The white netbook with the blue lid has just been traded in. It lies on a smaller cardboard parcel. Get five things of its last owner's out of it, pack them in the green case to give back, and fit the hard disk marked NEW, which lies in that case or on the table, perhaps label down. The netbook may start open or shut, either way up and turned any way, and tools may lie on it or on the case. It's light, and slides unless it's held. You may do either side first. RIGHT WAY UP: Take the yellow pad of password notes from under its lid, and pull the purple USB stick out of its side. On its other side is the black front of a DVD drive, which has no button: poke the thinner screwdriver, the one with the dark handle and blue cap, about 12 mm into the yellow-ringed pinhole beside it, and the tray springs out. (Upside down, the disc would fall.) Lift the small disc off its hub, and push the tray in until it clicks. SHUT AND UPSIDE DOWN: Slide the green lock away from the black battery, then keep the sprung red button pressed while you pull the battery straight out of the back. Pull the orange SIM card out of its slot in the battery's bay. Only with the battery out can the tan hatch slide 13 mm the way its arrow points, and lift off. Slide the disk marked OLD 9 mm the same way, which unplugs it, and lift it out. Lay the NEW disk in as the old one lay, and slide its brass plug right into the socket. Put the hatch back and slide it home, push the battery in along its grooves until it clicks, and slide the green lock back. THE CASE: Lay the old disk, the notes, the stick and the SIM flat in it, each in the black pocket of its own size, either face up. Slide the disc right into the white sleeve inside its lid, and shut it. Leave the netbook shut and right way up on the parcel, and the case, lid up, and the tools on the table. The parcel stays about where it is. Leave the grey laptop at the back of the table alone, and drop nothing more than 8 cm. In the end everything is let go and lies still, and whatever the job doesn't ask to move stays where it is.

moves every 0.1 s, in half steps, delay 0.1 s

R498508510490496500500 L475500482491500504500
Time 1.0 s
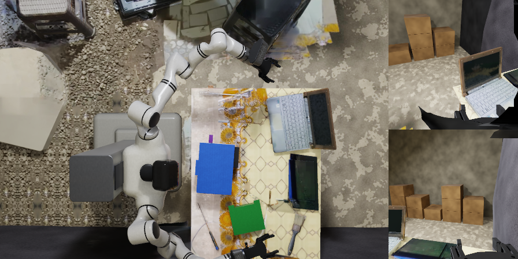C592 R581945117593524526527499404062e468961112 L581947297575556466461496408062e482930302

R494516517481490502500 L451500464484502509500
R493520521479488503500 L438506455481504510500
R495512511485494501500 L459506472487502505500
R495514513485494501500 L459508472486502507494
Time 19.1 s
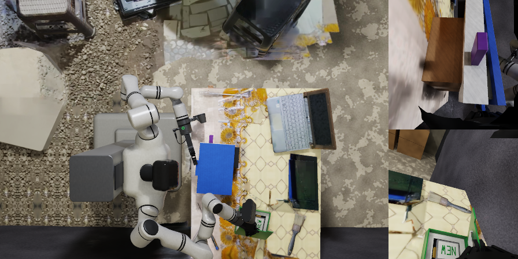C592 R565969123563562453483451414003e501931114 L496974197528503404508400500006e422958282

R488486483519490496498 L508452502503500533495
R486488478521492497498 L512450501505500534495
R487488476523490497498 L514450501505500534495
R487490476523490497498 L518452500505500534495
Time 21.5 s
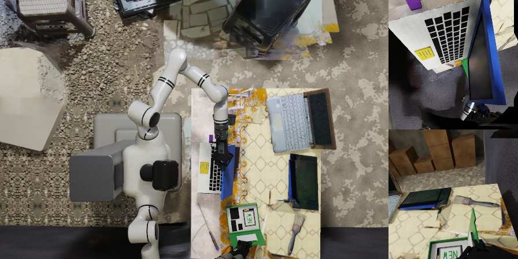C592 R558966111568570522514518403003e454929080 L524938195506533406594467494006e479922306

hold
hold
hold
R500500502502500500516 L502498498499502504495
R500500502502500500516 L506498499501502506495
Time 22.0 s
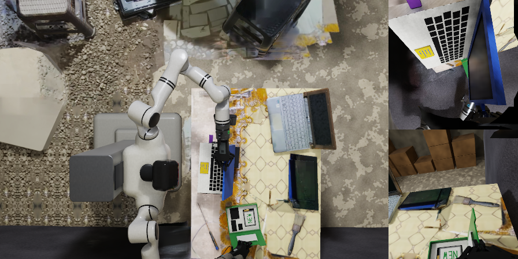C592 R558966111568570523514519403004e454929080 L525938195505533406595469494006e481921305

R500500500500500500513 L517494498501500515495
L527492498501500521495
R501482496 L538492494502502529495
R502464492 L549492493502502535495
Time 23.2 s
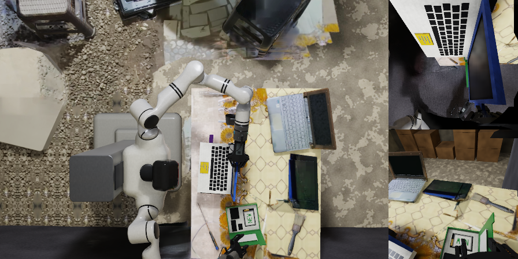C592 R547950120556576532540509409046e459914077 L538936194494535406600499493006e496916294

R461504561484472507500
R471508547488480506500
R475512546489482504500
R472522553487480503500
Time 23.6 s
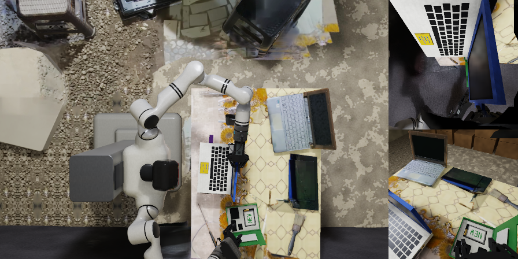C592 R541951130547581534554503416046e464910078 L538936194494535406600499493006e496916294

R470526561487478505500
R483514537491486502500
R484514535492486500500
R477522548489484504500
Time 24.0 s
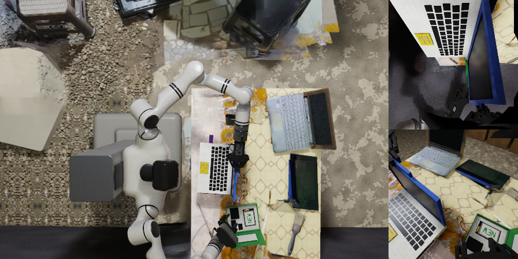C592 R535955140540585533564499423046e470909080 L538936194494535406600500493006e496916294

R470526561487478505500
R485512540492484500500
R483514539493486503500
R476522550489484504500
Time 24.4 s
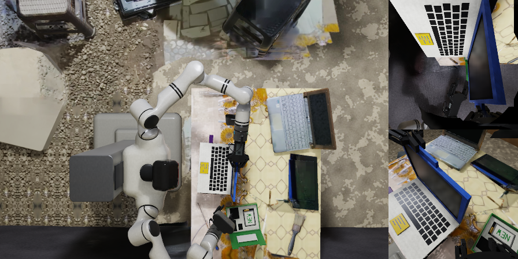C592 R530960150533589531573496432046e478907084 L538936194494535406600500493006e496916294

R469524563487476503500
R485512540492484500500
R483512539491484502500
R474518550487480505500
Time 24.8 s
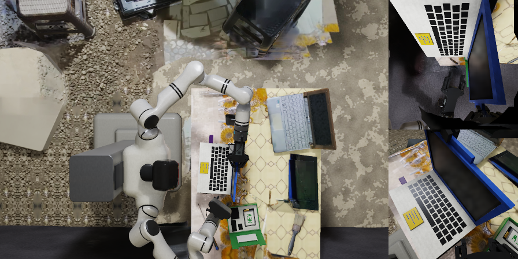C592 R525964158528592528580494440046e486907089 L538936194494535406600500493006e496916294

R473514555488478506500
R475510558488478506500
R470512561484476507500
R476508550488478506500
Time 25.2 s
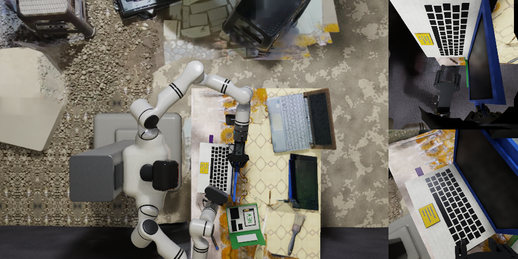C592 R520968168520595523587494452046e497905100 L538936194494535406600500493006e496916294

R476506550488478506500
R469508554484474509500
R475504546488480506500
R477504540488482506500
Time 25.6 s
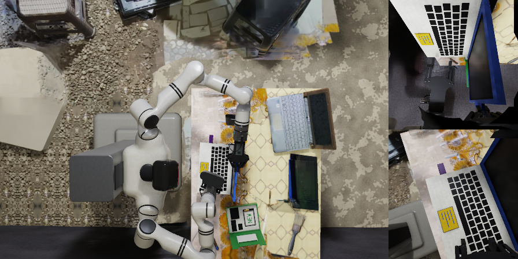C592 R514970179510598515595495469046e507903117 L538936194494535406600500493006e496916294

R477506540486482507500
R473504545488480506500
R484502525493488503500
R487502520495490503500
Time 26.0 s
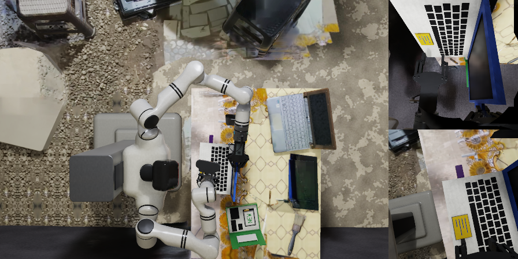C592 R509971187505600508598497480046e511901130 L538936194494535406600500493006e496916294

R490504518493490505500
R487504522493490503500
R490502518496492501500
R493500515496492501500
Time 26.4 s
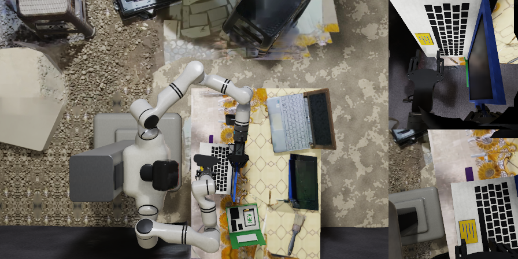C592 R507971190502600504599498486046e511901137 L538936194494535406600500493006e496916294

R493502511495492503500
R491502512495494503500
R493502513496494501500
R493500511
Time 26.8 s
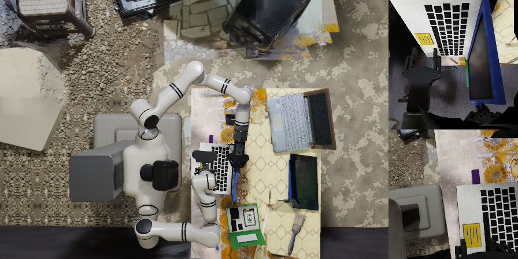C592 R506972193500600501600500491046e511900142 L538936194494535406600500493006e496916294

R497500503
hold
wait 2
R502524498
R502548498500498500500
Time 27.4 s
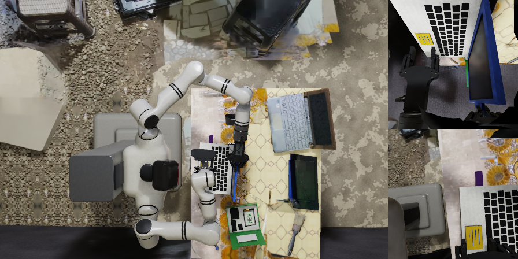C592 R505972194501600500600499492046e511901143 L538936194494535406600500493006e496916294

R500540500
R498518502
R500508502
R500508500
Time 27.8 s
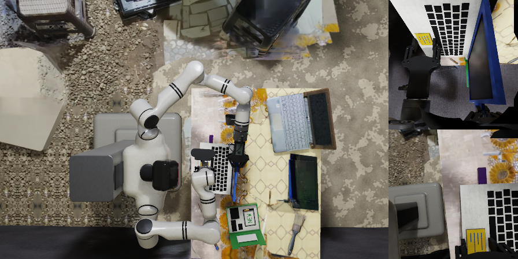C592 R505978193500600500600500493046e511904143 L538936194494535406600500493006e496916294

R500506502500498500475
R500502502500498500475
R504502501500500500483
R502502500500500500487
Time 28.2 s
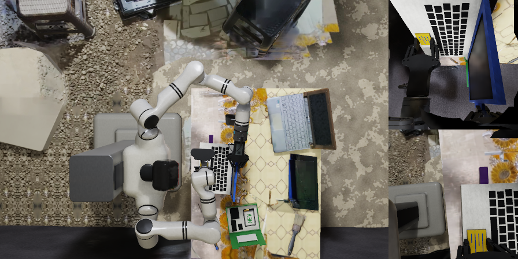C592 R505979194500600500600500494035e511905143 L538936194494535406600500493006e496916294

R502502500500500500487
R502502500500500500487
R502488500
R502476500
R506470475
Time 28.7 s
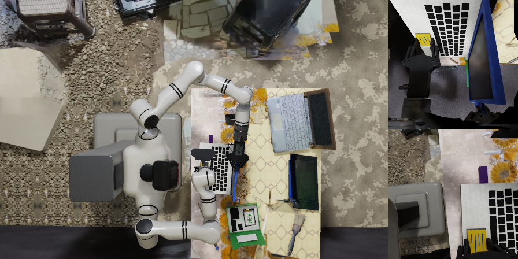C592 R505979193500600500600500494035e511905143 L538936194494535406600500493006e496916294

R511472445500496498490
R514478440
R514486438500496500490 L498500502
R514492431 L496500501498498498495
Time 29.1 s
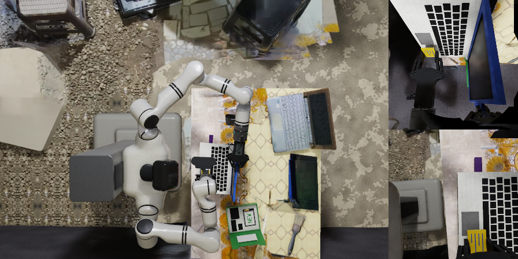C592 R507973184500600500600500497035e511902134 L538936194494535406600500493006e496916294

R513496425500498500490 L493500503499498496495
R509498453 L499500504
R511498453500498500490 L493500505500500492495
R511496441502494500490 L485500505499500487495
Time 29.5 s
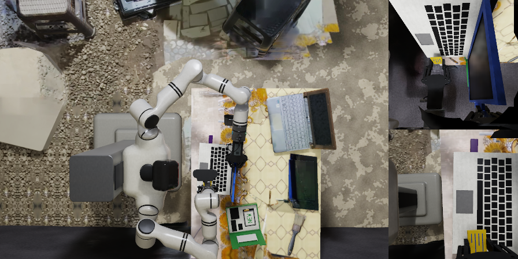C592 R509972172500600500600500500035e509903122 L536936194495534406600497493006e494917295

R515496424e470490423 L484502507499498485495
R509498451500500500490e479484450 L493500505500498492495
R518502455500498500490 L485502505499498485495
R527506447 L470506505499498477495
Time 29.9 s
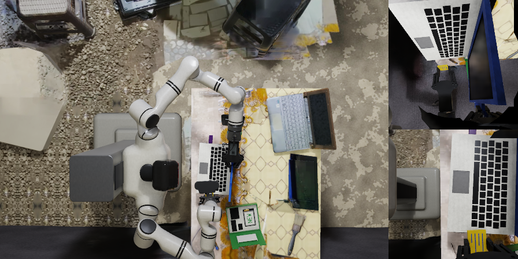C592 R511971161500600500600500504035e505902111 L532936194497534406599488493006e490918299

R533508436500500500490 L469508509498498475495
R541514446500498500490 L465510508498498471495
R550518452500498500490 L459514509497496467495
R538516468 L473512508499496477495
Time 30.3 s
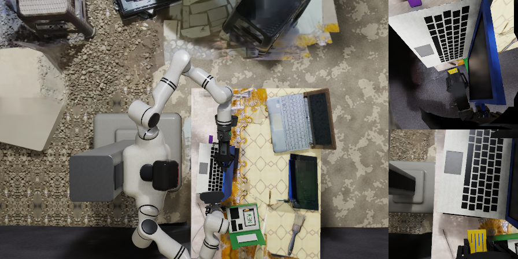C592 R518973150500600500600500508035e501904104 L524938194503533406594468492006e481922305

R541518472500500500490 L475514509499496479495
R553524473500496500490 L466520507499498469495
R542520479 L474516506497498477495
R539520480500498500490 L476518505497498477495
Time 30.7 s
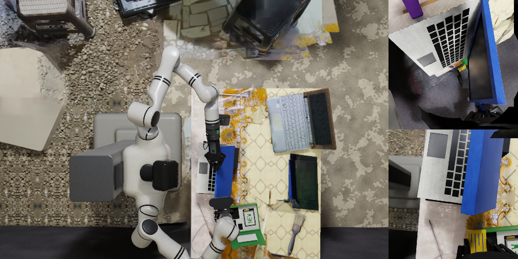C592 R528977144500600500600500510035e500906102 L517941195510530405587451493006e470926309

R553524475 L468524505497498469495
R542520479 L478520505497496479495
R539526482500498498490 L478524505497496477495
R546538480 L468534505497498467495
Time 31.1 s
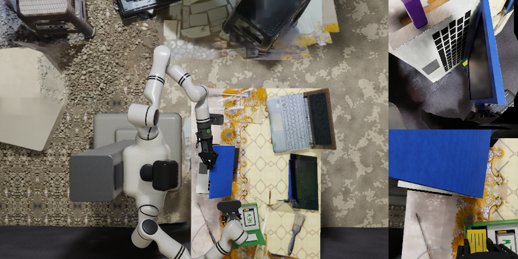C592 R536981140500600500599500512035e500908104 L510945196515526405576435494006e459934310

R533550483 L466540505496496462495
R511554496 L468542505496496464495
R500534500 L472546504496496464495
R500512500 L474548504496498464495
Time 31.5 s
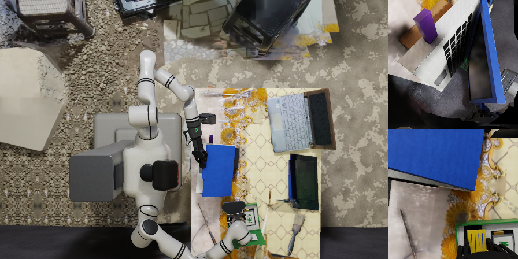C592 R542989138501600500599499512035e501912105 L503953196521521404558419495006e444943306

L479550503493498466495
L481550504493496466495e427542426
L487550503495496468495
L491546502496498470495
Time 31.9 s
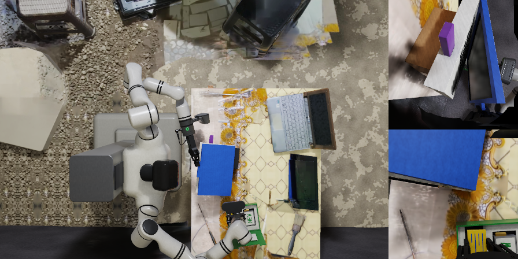C592 R541991138500600500599500512035e501912105 L497964197526511404529404497006e426953292

L496532501497498479495
L500526502495498485495
L500526502497498485495
L502522502499498487495
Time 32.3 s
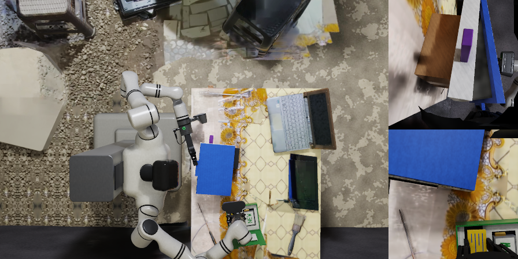C592 R541991138500600500599500512035e501912105 L495971197527505404513401499006e422957284

L502518502498498489495
L502516502498498491495
L503514503500498492495
L503514503500498492495
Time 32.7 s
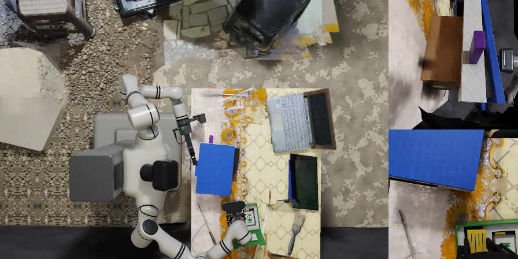C592 R542991138500600500599500512035e501912105 L495975197527502404505400499006e422959281

L503514503500498492495
L503512503499498494495
L503508503
L503504503
